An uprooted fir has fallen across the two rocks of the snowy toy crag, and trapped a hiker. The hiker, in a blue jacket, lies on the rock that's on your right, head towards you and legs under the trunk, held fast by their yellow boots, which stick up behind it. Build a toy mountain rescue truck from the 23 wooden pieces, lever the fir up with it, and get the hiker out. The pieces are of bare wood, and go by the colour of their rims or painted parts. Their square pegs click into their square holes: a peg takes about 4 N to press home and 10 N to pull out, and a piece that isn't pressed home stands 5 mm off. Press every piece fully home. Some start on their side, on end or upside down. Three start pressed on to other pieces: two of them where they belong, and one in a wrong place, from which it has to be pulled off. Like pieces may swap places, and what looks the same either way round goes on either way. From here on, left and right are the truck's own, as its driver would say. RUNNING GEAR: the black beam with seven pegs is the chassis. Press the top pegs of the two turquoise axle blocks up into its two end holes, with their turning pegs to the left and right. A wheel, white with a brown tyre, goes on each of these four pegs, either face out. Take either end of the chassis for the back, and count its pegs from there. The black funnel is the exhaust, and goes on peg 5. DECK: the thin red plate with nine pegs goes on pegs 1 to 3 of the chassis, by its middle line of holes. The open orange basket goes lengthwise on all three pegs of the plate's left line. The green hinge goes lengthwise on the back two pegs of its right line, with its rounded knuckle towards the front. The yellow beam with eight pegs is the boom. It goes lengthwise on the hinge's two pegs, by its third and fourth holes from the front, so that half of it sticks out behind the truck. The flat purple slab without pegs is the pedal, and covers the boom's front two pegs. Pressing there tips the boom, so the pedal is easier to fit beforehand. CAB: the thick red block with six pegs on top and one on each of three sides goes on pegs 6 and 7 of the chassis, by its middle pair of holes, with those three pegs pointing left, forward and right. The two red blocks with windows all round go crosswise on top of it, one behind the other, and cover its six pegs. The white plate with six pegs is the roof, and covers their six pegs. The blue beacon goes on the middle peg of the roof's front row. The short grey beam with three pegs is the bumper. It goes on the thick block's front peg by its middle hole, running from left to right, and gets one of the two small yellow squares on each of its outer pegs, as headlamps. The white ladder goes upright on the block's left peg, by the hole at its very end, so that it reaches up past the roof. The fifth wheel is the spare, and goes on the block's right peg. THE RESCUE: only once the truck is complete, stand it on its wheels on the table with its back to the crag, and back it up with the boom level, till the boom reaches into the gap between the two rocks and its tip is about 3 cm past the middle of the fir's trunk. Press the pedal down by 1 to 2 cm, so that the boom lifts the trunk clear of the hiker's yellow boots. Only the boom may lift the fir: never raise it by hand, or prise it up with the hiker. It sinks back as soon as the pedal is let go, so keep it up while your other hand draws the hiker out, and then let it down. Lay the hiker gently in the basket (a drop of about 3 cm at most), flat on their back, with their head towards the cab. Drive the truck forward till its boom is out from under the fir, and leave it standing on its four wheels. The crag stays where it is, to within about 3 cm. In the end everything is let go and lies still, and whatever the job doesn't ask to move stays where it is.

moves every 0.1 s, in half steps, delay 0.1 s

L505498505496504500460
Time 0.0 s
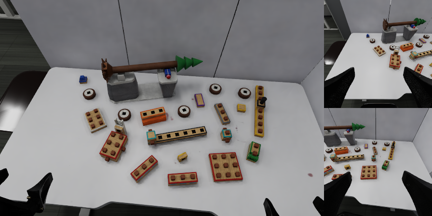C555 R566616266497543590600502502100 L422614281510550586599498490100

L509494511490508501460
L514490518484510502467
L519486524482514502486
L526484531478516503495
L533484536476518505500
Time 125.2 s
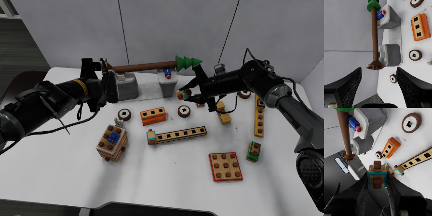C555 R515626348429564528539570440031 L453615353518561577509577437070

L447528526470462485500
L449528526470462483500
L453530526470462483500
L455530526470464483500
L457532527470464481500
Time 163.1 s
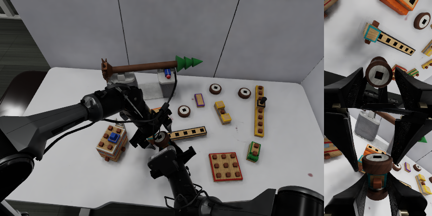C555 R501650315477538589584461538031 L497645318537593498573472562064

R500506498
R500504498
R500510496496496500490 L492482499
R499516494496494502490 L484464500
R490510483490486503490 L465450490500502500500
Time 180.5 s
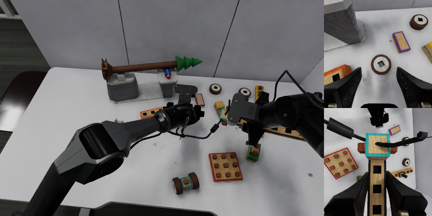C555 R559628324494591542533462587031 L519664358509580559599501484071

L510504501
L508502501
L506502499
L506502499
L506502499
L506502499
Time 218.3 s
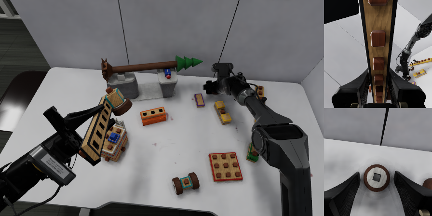C555 R557670392499579561600500502066 L470586303581476554550577460031

R498510502
R500508498
R500506496
R499504494
R499504494
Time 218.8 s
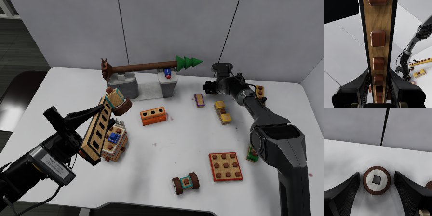C555 R557671393499579561600500502066 L470586303581476554550577460031

R499506494
R500504496496498502460
R500502496498498502460
R500502498500500500460
R500502498500500500460
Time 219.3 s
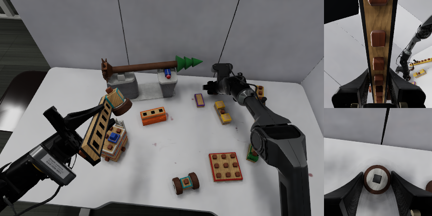C555 R557671392498580560600501503051 L470586303581476554550577460031

R500502498500500500460
hold
hold
hold
hold
R493480493498498500490 L508506513503498506490
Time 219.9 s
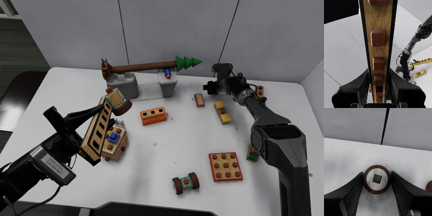C555 R557671392498580561600501503051 L470586303581476554550577460031

R486460488498498502490 L513512527503494512490
R479440472496494504490 L521516540506492517490
R471424461499492506490 L524522550505490522490
R463420460501490508490 L524522550505490522490
R460422454501490508490 L530526547507492523490
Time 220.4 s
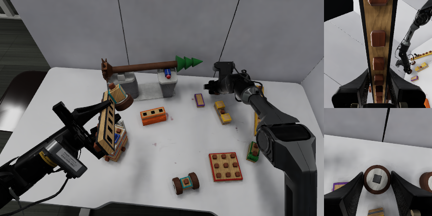C555 R556665387495581558600503504051 L473589308580482557544583465031

R460426448499488508490 L534530546507494525490
R461428442497488508490 L536534546507494527490
R469446461499492506490 L526524533504496520490
R467448460501490508490 L528526529505498522490
R464446450499488508490 L534530530505500524490
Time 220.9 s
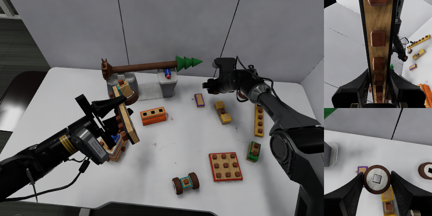C555 R550653377488582556599508510051 L478596316579494561530590469031

R459440440499486510490 L540538533505500528490
R467448460501490508490 L529528525504500520490
R463448460503488510490 L531530521504500520490
R458448453501486510490 L535534520507502521490
R451442443499484512490 L541542521507502527490
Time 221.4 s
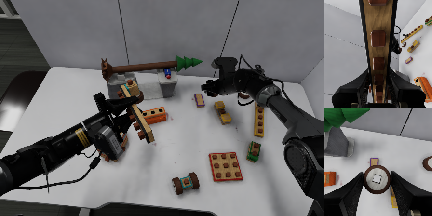C555 R545644367480582553598514516051 L484603321579506561515595471031

R459450461501488510490 L530530517504502520490
R455448463503486512490 L532530514504504520490
R449446460504482514490 L536536512505504522490
R440440451502478516490 L542544511507506527490
R451452463502484514490 L531532508504504520490
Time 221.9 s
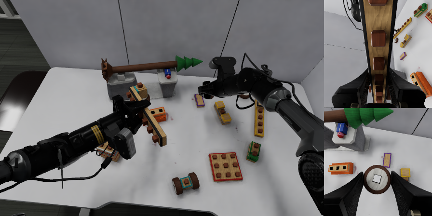C555 R537636358469580551595521525051 L490612324578517560499596474031

R446454466504482514490 L531534508504506520490
R437454465504478516490 L537538506505508522490
R427448458504474520490 L543548505507510525490
R444456468504480516490 L532534502506508519490
R437466475504480516490 L530536500504508520490
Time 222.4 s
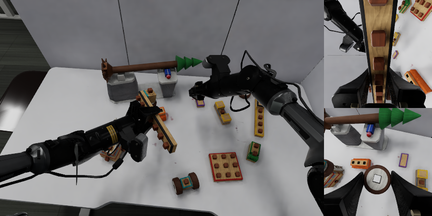C555 R525627351453575546587532538051 L496622325577530557481595477031

R427474480504478518490 L534538498505508522490
R421476481504476518490 L536542496505510524490
R434480484502480516490 L530534496504510518490
R444490490501484512490 L524526497504508514490
R451496496501486510490 L522520497503508512490
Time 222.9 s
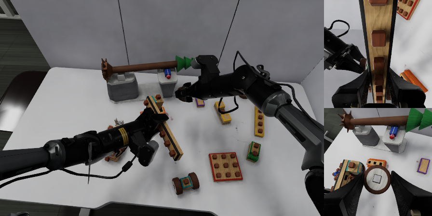C555 R514625347442570541579539547051 L500629324575538554468592479031

R455498497503488510490 L522518497505508511490
R459498497503490508490 L520516498503506510490
R466496498503492508490 L518512496503506508490
R470496500503492506490 L516510498503504506490
R474496501503494506490 L516508498503504506490
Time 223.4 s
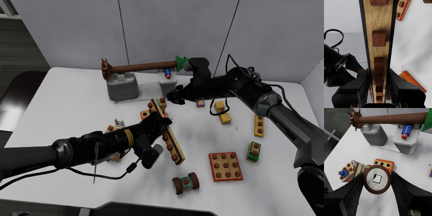C555 R508626346436567537575542551051 L502633323574543552461590481031

R474496503503494506490 L516508498503504506490
R472496503505494507490 L516508498502506504490
R478494505505496505490 L512506499502504504490
R484492504504496504490 L512502501
R488492503 L512498499
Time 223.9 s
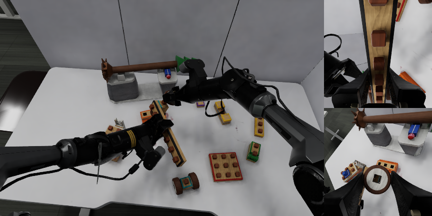C555 R505627346434566536572544553051 L503635323573545552458589482031

R490492503 L510498501
R490494503 L510498501
R491494505 L508498501
R491492505 L508498499
R494492503 L506498499
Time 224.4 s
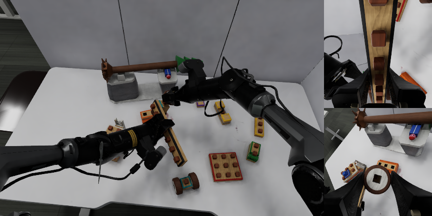C555 R504627346433565536572544554051 L504635323573545551458589483031

R496494500 L504500500
hold
hold
hold
hold
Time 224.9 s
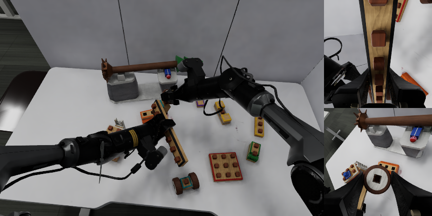C555 R504626346433565536571544555051 L505635323573545551457589483031

hold
R500506498498500500490
R498512496494500501490
R498512496
R498512496
R498508496
R498506496
R498506496
R500508498
R500508498
R500508498
R500508498
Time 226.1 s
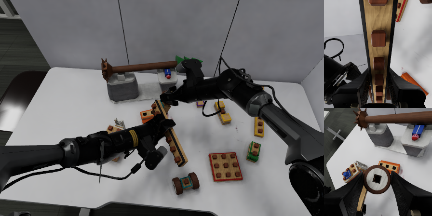C555 R503627346432565535571545554051 L505635323573545551457589483031

R500506498
R500506498
R500506498
R500506498
R498504500
R498504500
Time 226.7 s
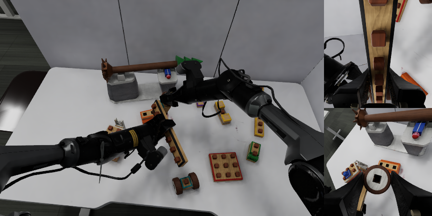C555 R503628346432565534571546554051 L505635323573545551457589483031

R498504500
R498506498
R498504498
hold
hold
hold
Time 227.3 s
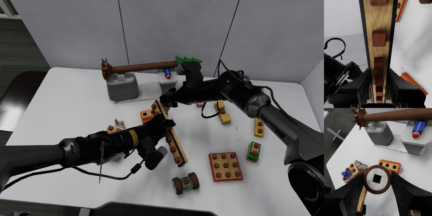C555 R503629346432565534571546553051 L505635323573545551457589483031

R496508498
R494514499 L500500500
R490526487494496501490 L512472503509504493490
R485538478490494499490 L523442503516508486490
R485540476488492497490 L525434505520508484490
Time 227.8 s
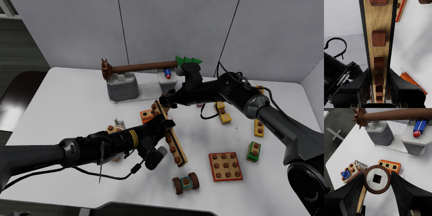C555 R502630346432565535571546553051 L505636323573546551457589483031

R484544470485490496490 L531416504526510479490
R484552464483488494490 L537396504533512474490
R484548466483488496490 L535402504531512474490
R484546466485488496490 L535404504529512476490
R484546466485488496490 L532404502529512476490
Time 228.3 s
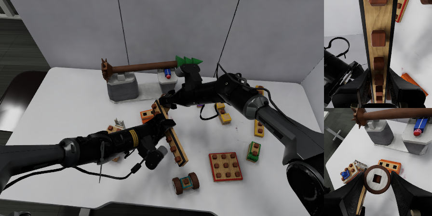C555 R502631345432565535571546553051 L505635323574545551458589483031

R484546466485488496490 L532404502529512476490
R489534473487492495490 L525428503524508483490
R492526481490494497490 L516446502519506488490
R494520485492496497490 L512462501513504490490
R494520485492496497490 L512460501513504490490
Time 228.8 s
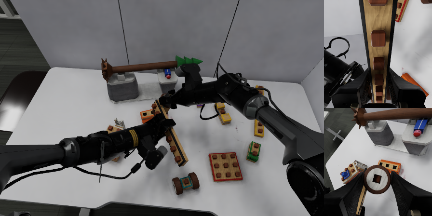C555 R502630346432565535571546553051 L505635323574544551458589483031

R497516488494498499490 L508470501509504493490
R497512492 L506480501507502495490
R499508494496498498490 L502486502505500495490
R500506496 L500490500504500498490
R502504498498500498490 L500496500502500500490
R502502498 L498502498
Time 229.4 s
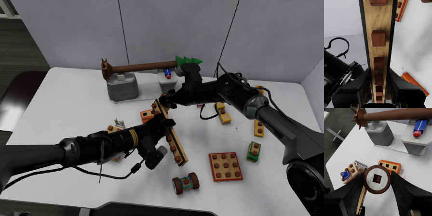C555 R502630346432564535571546554051 L505635323574544551458589484031

R502500500500502498490 L496506498498500500490
R504498502 L494512499496498502490
R504498502 L494510499
L494510499
L494510499
L494510499
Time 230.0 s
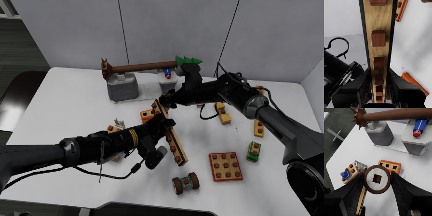C555 R502630346432564535571546553051 L505635323574544551457589484031

L494510499
L494510499
L494510499
L494510499
L496508498
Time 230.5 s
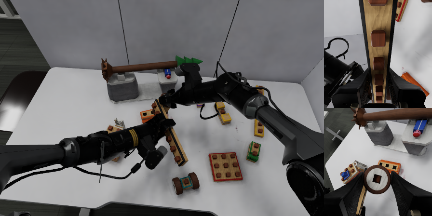C555 R502630346433565535572545553051 L505635323574544551457589484031

L496508498
L496508498
L496508498
L496508498
L496506498
L496506500
L496506500
L496506500
L498506498
L498506498
L498504498
L498504498
L498504498
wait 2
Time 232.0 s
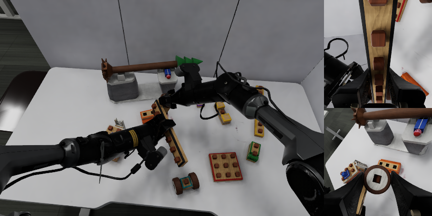C555 R502630345433565534571546553051 L505635323573545551457589484031

hold
R500498500500500502515
R500498500500500502515
R500498500500500500512
L504494504
L507488505
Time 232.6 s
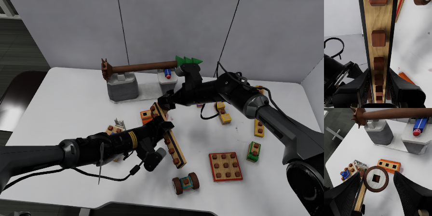C555 R502630346433565534571546553065 L504637322572547551456588481031

L507488505
R512494486502498498500 L508488503506502497490
R529492474502496496500 L508488503506502497490
R547500458503494490500 L506490503
R560510447506492485500 L504492504
R560518445506492483500 L502496502
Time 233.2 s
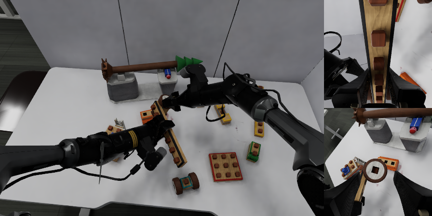C555 R507629342434566535572544554065 L504636323573545551457589483031

R557524441508490483500 L491510507
R557526437508488481500 L481520510
R559528435508488481500 L475528513
R541518457507492487500 L478530505
R539522455507492487500 L487528512497502510490
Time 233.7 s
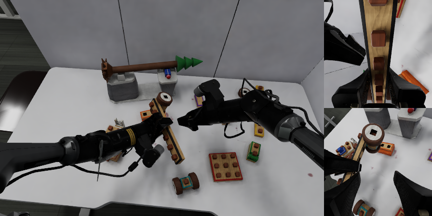C555 R518633329438572532572535561065 L503637326573543552458590485031

R544526446506492485500 L493524523498500516490
R551532436506490483500 L494522533500498520490
R537524457505492487500 L493518525500498516490
R535524456505492487535 L503508524499496522490
R538528447504492485535 L515498524499496528490
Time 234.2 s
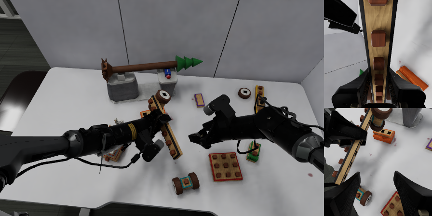C555 R526636317442575531570527566079 L502639331569549553450585485031

R544536432506490483520 L521490528500496532490
R535528452505492487500 L516496514497498525490
R533528452505492487500 L513502507493498525490
R534532446505490487500 L515506504491496529490
R538538431504488485500 L519504506492496533490
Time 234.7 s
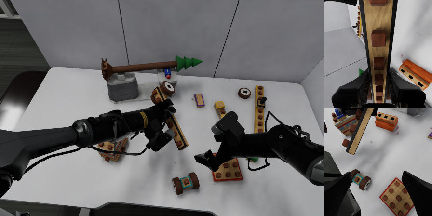C555 R533641305446579529568521570099 L506636337558560555437576483031

R528530450503492488500 L512506501493498525490
R528530450503492488500 L509512493491498525490
R529534442503490488500 L511516489487498528490
R534542430502488486500 L514516486488498532490
R524534449503490490500 L509514487491500525490
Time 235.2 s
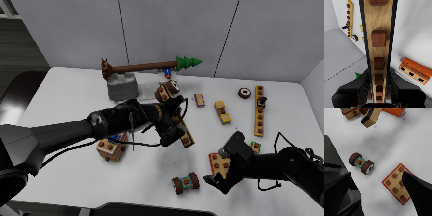C555 R538646294449582527565516575099 L510636337547570553426565479031

R524534449503490490500 L506520479487500528490
R525536441503490490500 L507524475486500532490
R523538439503490490500 L507524471486502532490
R515526460501492492500 L505528459482502536490
R510516483501496494500 L504534449479504541490
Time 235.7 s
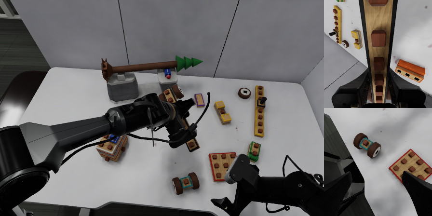C555 R542652282451584524560512579099 L513638335534581547416549476031

R507508495 L500542436475506545490
R507508495 L495548428473508547490
R505508495 L487552427473508547490
R505508495 L482550430475508545490
R506506497 L480540446482506536490
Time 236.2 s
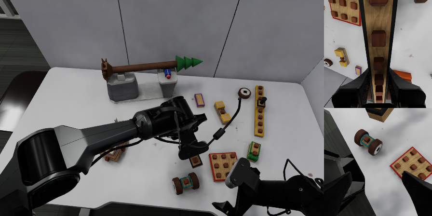C555 R542653281452584524560511580099 L515645323512594533406521474031

R504504498 L475536463487502528490
L473536475492500521490
L474534481494498517490
L474532483494498515490
L474530483494498515490
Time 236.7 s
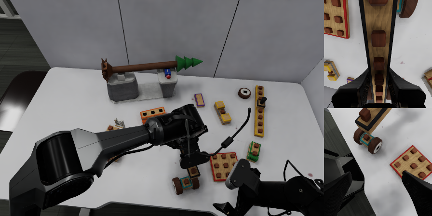C555 R543654281453585524559510580099 L514651318502596527404509475031

L474530485494498515490
L474528485496498515490
L474528485496498515490
L474528483496498515490
L476522485495498513490
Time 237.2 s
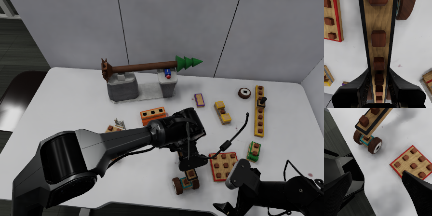C555 R543654281453585524559510580099 L512655317498597524404504474031

L478516488497498510490
L481512490497500510490
L483510490497500510490
L481510490497500510490
L483508490497500508490
L485506492499500508490
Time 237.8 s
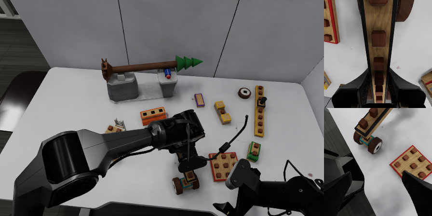C555 R543654281453585524559510580099 L511657316496597524404503474031

L487504493499500506490
L494502497
L496500498
hold
hold
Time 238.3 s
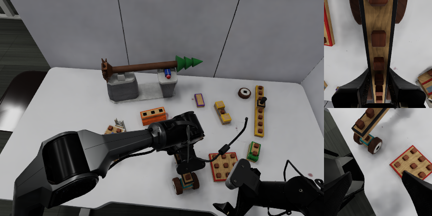C555 R543654281453585524559510580099 L509658315493597523403499474031

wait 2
L500506500
L500512500
L502516502
L504518502
L504522504502500500490
L504518504
L506512503
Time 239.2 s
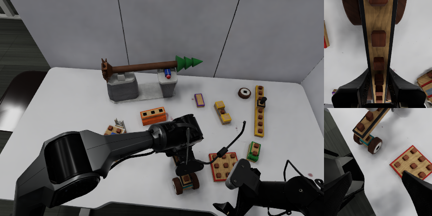C555 R543654281453585524559510580099 L508661315491597523404497473031

L506506501
L506504501
L506502501
L506502501
L504502502
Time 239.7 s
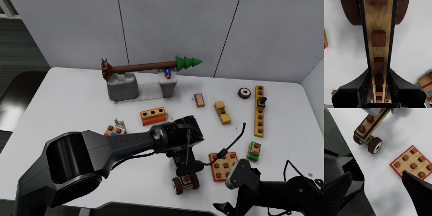C555 R543654281453585524559510580099 L509661315491597523404498473031

hold
hold
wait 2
L500502502
L498502502500498498490
L498502502
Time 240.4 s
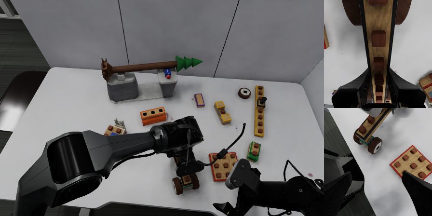C555 R543654281453585524559510580099 L509662315492597523404498473031

L498504502
hold
hold
L498500504
L498500504
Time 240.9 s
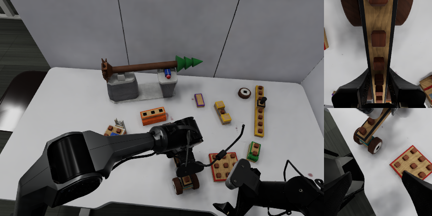C555 R543654281453585524559510580099 L509662315493597523404499473031

hold
L498502502
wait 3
L500502500
hold
L500504500
L500504500
L500504500
L500504500
L500504500
L500506500
